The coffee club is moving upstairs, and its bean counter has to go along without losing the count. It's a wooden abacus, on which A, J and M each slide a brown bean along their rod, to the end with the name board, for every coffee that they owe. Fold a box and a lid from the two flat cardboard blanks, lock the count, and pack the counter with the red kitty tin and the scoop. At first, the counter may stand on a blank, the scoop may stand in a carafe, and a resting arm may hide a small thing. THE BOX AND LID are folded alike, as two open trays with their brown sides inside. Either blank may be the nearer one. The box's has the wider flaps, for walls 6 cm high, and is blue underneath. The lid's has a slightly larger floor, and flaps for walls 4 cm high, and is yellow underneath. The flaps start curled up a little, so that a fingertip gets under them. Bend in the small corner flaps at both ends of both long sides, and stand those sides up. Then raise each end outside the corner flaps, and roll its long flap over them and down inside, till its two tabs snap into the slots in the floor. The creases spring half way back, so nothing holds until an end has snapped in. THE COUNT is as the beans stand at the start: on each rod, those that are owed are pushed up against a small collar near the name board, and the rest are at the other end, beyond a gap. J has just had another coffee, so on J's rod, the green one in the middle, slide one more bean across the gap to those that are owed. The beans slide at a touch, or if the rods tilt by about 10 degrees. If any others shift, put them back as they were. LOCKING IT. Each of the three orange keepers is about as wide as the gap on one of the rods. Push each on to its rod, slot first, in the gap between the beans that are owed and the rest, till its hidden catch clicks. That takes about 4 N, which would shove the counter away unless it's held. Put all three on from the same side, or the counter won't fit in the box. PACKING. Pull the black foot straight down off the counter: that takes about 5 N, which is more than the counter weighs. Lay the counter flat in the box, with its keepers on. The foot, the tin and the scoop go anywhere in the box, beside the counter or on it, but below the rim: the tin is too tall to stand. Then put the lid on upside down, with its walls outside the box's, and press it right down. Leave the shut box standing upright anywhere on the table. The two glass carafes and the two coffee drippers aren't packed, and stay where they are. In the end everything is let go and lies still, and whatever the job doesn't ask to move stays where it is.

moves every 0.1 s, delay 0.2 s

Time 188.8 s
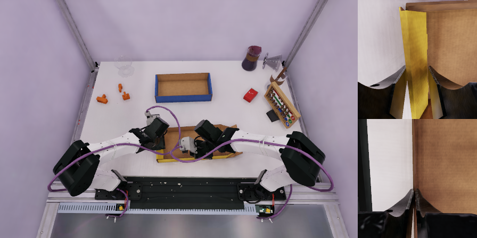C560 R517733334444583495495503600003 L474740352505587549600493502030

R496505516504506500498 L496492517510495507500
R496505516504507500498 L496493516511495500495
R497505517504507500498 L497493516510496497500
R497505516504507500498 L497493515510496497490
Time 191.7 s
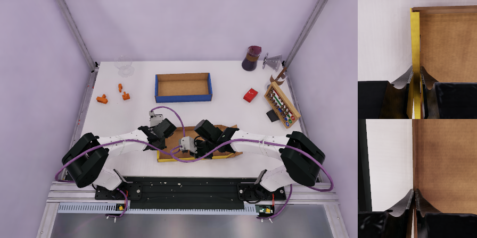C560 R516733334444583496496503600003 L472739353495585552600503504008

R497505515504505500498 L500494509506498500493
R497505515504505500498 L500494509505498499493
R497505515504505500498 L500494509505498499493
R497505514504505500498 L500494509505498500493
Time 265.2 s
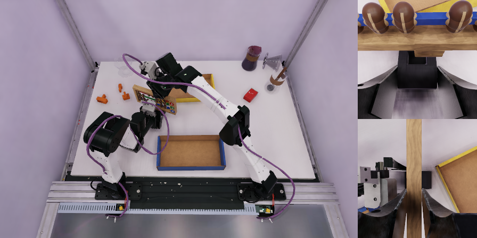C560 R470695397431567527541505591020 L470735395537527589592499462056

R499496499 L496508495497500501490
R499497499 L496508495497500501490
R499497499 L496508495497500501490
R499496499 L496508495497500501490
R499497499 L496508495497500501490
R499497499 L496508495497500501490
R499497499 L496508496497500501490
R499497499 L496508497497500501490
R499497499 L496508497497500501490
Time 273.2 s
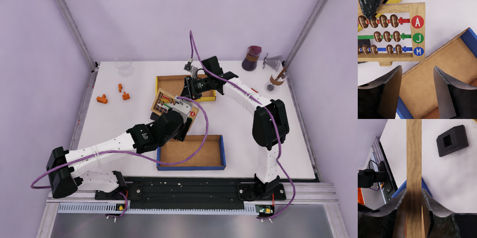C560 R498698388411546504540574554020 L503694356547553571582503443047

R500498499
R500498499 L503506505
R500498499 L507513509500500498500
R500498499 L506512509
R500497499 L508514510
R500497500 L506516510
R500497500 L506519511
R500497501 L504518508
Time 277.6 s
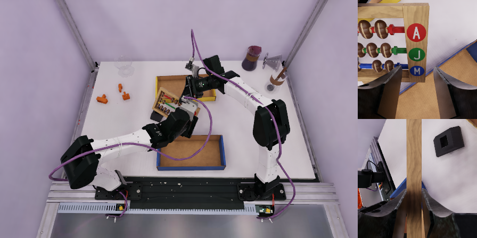C560 R499698389412546506542572555020 L510707366548551571583500444047

R497499495497499502490 L501503501
R497498495497499502490 L501503501
R497499495497499502490 L501503500
R497499495497499502490 L501503500
R497499495497499502490 L501503500
R497499495497499502490 L501503500
R497499495497499502490 L501503500
R497499495497499502490 L501503500
R497499494497499501490 L501503500
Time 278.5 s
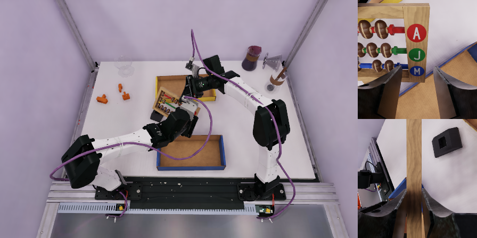C560 R499698390412546507542572556020 L510707366548551572583500444047

R497499494496499501490 L501503499
R497500494496499501490 L501504498
R497500494496499501490 L502503498
R498500494496499501490 L501503498499501499486
R497500493496499501490 L501503499499501499486
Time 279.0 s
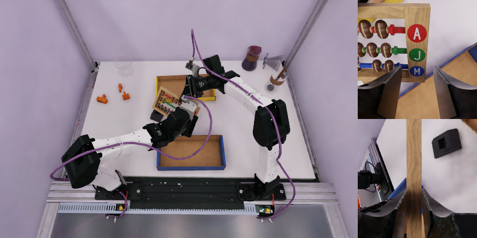C560 R499697390412546507542572556020 L510707367548551572583500445048

R497500493496499501490 L501503498499501499473
R497500493496499501490 L502503497499501499482
R497500492496499501490 L502502497499501500470
R497500492496498501490 L500502498499500500475
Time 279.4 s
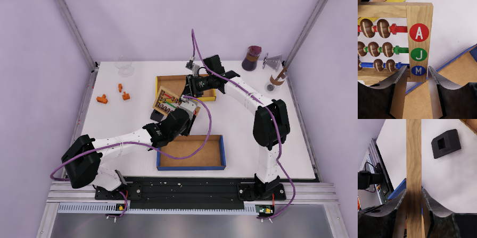C560 R500697391412546507542571556020 L510707367548550572583500444028

R497500492496498501490 L500502498499500500475
R497500492496498501490 L500502498499500500475
R497500492496498501490 L500502498
R497500492496498501490 L500502498
R497500492496498501490 L500502498
R497500492496499501490 L500502498
R498500492496499501490 L500502498
R498500493496499501490 L500502498
R498500493496499501490 L500502498499500500504
R498500493496499501490 L500502498
R497500493496499501490 L500502498
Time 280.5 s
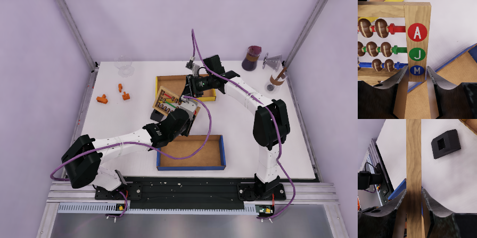C560 R500698391412546508542571556020 L510707367548550572583500444026

R498500493496499501490 L500502498
R498500493496499501490 L500502498
R498500493496499501490 L500502498499500500514
R497499493496499501490 L500501498500500500513
R498499493497499501490 L500501498500500500511
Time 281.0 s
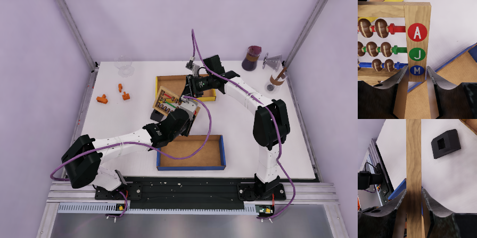C560 R500698391412546507542572556020 L510708367549551571583500444027

R498500492496498500490 L498502499
R498500492496498500490 L498502500
R498500492496498500490 L498501500
R498500492496498500490 L497497498
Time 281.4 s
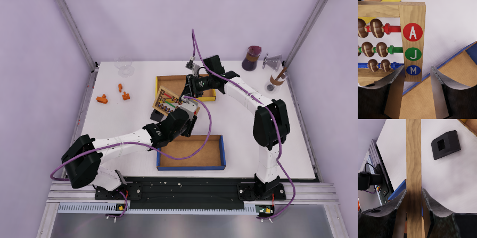C560 R499697391411546508542572556020 L511708367550550570582498443038

R498500492496498500490 L496493496
R498500492496498500490 L495488494
R498500492496498500490 L494484492
R499500493497498500490 L494484493
R501500496 L496485497
R502500499 L497487500
R502500501 L498487502
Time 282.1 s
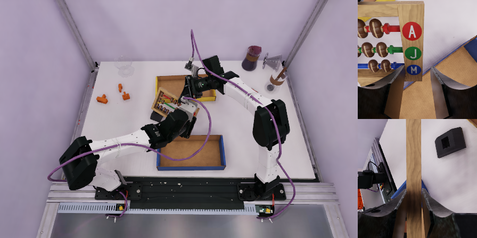C560 R498697389411545505541574554020 L510707364550552569581499442038

R502501501 L498487502
R502500501 L498487502
R502500501 L498486502
R502500501 L498486502
R502500501 L498486502
R502500501 L498486502
R502500501 L498486502
R502500501 L498486502
L499486502
R501500501 L499486502
R501500502 L499485503502498499500
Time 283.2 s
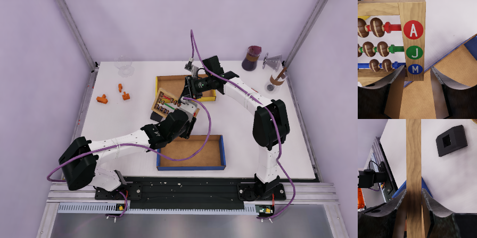C560 R498698388411546505541574554020 L510707364550553569581499442038

R501499502 L499485503502498499500
R501499502 L499485503502498499500
R501499502 L499485503502498499500
R501499503 L499485504502498499500
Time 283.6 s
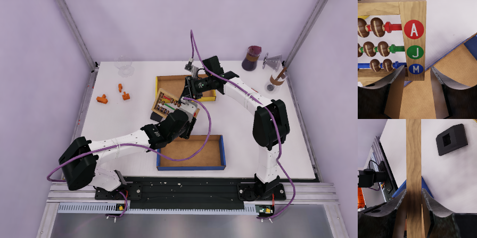C560 R499698388411546504541574553020 L510707364550553568581499442038

R501499503 L499485504502497499500
R500499503 L496481500503497499500
R500498503 L493478495503497499500
R500498503 L490475492503497499500
R500499505 L489474492503497499500
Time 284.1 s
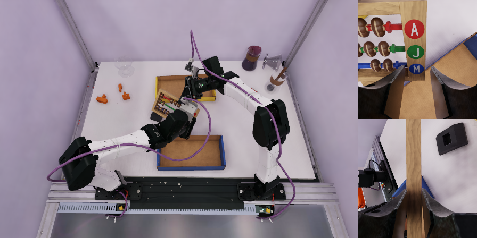C560 R499698387411546503540575553020 L509707363550554568581498442038

R501500508505502500490 L489475493503497499500
R502502512507503499490 L491479497503496499500
R503504515508504498490 L491480498504496499500
R504505517509504497490 L491480498504496499500
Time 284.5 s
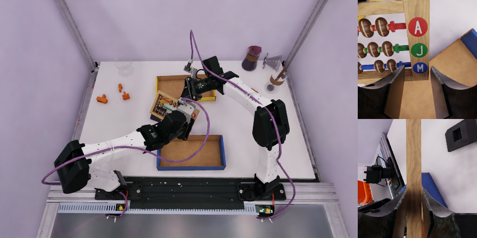C560 R497696384410543498537579550020 L508704360551554567581498441038

R504505517509505497490 L490479496504496500500
R505506518510505497490 L488478495504496500500
R505507520511505496490 L489480497504496500500
R506508521512506496490 L490481499504495500500
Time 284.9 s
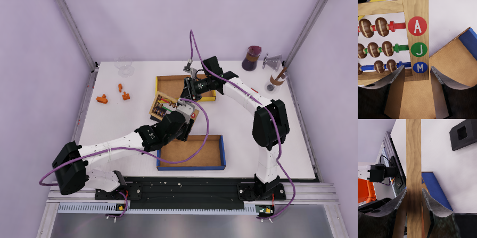C560 R497696383409542496535581548020 L507703359551553567580497441038

R507509523512506495490 L491483501504495500500
R507509523512506495490 L492485502503495500500
R507508523512506495490 L492485502503496500500
R507508523513506496490 L492485502503496500500
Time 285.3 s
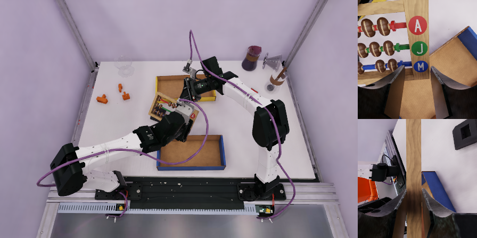C560 R497695383409542495535581547020 L507702358551553567581497441038

R507508524513506496490 L492485502504496500500
R507509524513506495490 L493485501504496500500
R507509523513506495490 L493485501504496500500
R507509523513506496490 L492485502504496500500
R507509524513506496490 L492485502504496500500
R507509524513506496490 L492485502504496500500
R507509524513506496490 L492485502504496500500
R507509524513506495490 L492485502504496500500
R507509524513506495490 L492486503503496500500
R507509524513506495490 L494488504503496500500
R507509524513506495490 L496490504502497500500
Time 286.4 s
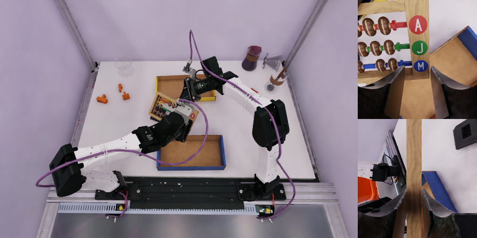C560 R497695382409541495534581547020 L506701357551553568581498441038

R507509524513506495490 L501492502
R507509524513506495490 L503492502
R506508523512507495490 L505492501
R506508523511507495490 L506492501
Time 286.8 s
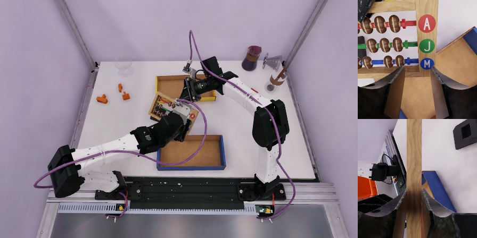C560 R497695382409541495534581548020 L503700358547553571583500444038

R506508523511507495490 L506492501
R507508523511507495490 L506492501
R506508523511507495490 L506492500
R506508523511507495490 L506492500
R506508523511507495490 L505493500
R506508523511507495490 L504496500
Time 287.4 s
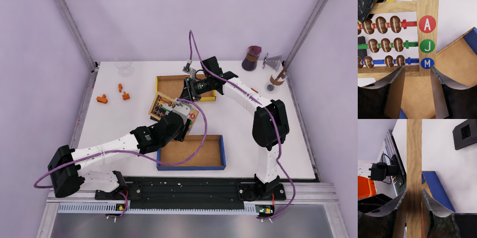C560 R497695382409541495534581549020 L504699358547552571583500445038

R506508523511507495490 L504496500
R505508521510507496490 L505496500
R504506518508506496490 L504496500
R504505515506505497490 L505496500
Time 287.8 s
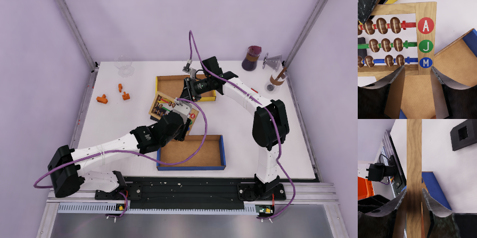C560 R497696383410543497535579551020 L504699358547552571583500445038

R504505511504505497490 L505496500
R503505510503504497490 L505496500
R503505509503504497490 L504496500
R503505509503504497490 L504496500
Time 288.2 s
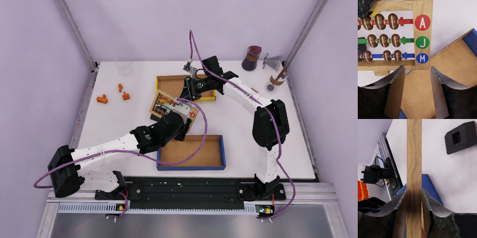C560 R497696385410543500536576553020 L504699358547552571583500445038

R502505509503504497490 L504497499
R502505509503504497490 L504498499
R503504509503504498490 L504498499
R503504509502504498490 L504498499
